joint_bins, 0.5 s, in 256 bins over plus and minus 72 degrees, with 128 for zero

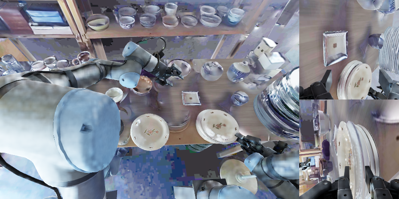R joints -146 -118 -153 1 159 0, 261 -479 61, 78 52 -36, -29 -21 -93, 25. L joints -104 -118 -97 -46 38 -15, 546 -186 173, -9 -79 -60, -1 -61 79, 72. Camera 75 3 753, 52 -5 -85, -5 -100 3

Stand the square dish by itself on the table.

128 128 128 128 128 128 72 128 128 128 129 128 128 254
